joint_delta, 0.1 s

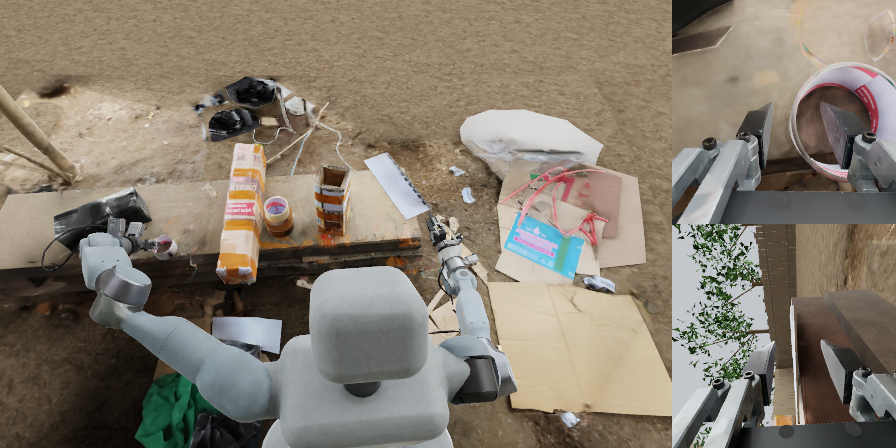R joints -56 62 26 65 113 -18 -20, 654 -371 1, 98 19 0, 0 0 -100, 40. L joints -34 -34 130 -34 -112 15 42, 609 679 36, 55 -7 -84, -12 -99 0, 38. Camera -139 46 1186, 56 -3 -83, -8 -100 -2

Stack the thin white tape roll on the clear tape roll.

R500500500500500500500501 L516497495515495498507462
